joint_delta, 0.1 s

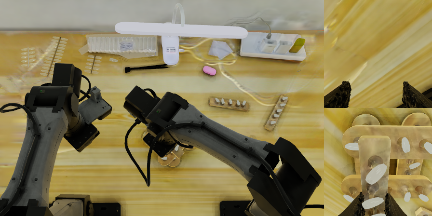R joints 52 98 70 -62 0 6, 184 6 85, -1 -1 -100, 71 -71 0, 21. L joints -2 76 56 -72 0 42, 198 224 108, -4 0 -100, -70 -72 3, 53. Camera 1 22 967, 30 0 -96, -1 -100 0

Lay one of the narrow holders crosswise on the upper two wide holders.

R507514530480500505489 L520481499498503531501
